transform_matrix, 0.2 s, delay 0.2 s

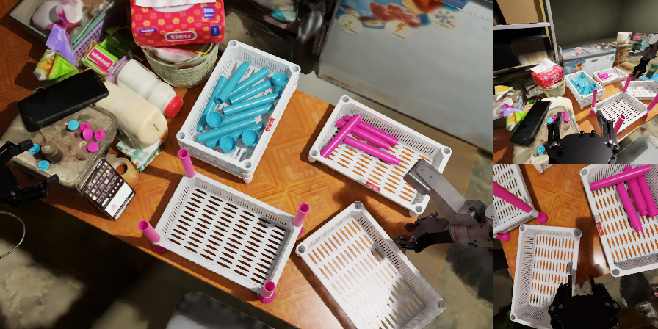R 477 -190 87, -5 39 -92, 91 -36 -20, 33. L 260 429 309, 88 -40 -26, -42 -91 0, 70. Camera 172 17 1018, 30 14 -94, 43 -90 0
right matrix: 0.409 0.911 -0.048 0.477 0.848 -0.361 0.387 -0.190 0.336 -0.199 -0.921 0.087; gripper: 0.033
left matrix: 0.238 -0.416 0.878 0.260 -0.114 -0.909 -0.400 0.429 0.965 -0.005 -0.264 0.309; gripper: 0.070

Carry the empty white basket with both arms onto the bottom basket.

right matrix: 0.491 0.867 -0.084 0.456 0.783 -0.397 0.479 -0.214 0.381 -0.301 -0.874 0.089; gripper: 0.034
